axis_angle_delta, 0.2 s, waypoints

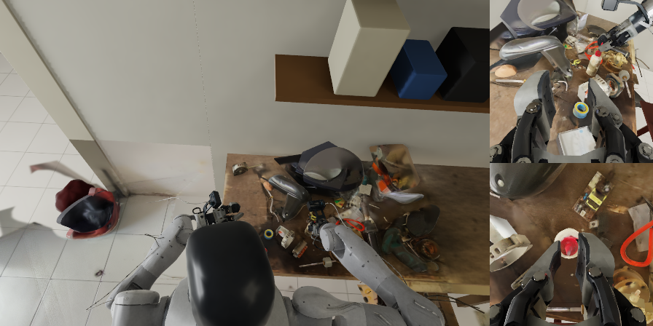R 382 -373 129, 57 6 -82, 14 -99 2, 15. L 410 -45 206, 30 -95 4, -93 -29 25, 35. Camera -89 -23 1294, 56 -3 -83, -2 -100 3

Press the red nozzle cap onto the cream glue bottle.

right position: 0.1 0.0 0.2; rotation: 0.07 -0.95 0.31 0.3; gripper: 0.8
left position: 0.0 0.0 0.0; rotation: 0.07 0.25 0.97 0.1; gripper: 3.6
